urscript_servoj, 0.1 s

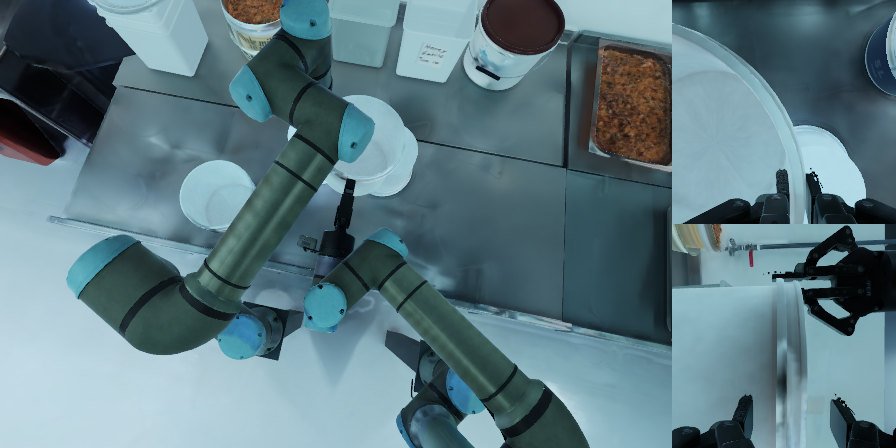R joints 143 -88 100 -15 143 -88, 400 96 421, 100 0 3, -3 -5 100, 56. L joints 65 -84 70 -76 -90 -23, 535 203 424, 0 0 -100, 3 100 0, 13. Camera 136 73 1110, 24 5 -97, 20 -98 0
servoj([2.4999, -1.5361, 1.7514, -0.2548, 2.5026, -1.5379]) # right
rq_move(92) # right
servoj([1.1312, -1.4596, 1.2151, -1.3342, -1.5747, -0.3948]) # left
rq_move(217) # left

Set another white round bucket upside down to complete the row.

servoj([2.4676, -1.5216, 1.7400, -0.2550, 2.4709, -1.5349]) # right
rq_move(91) # right
rq_move(255) # left
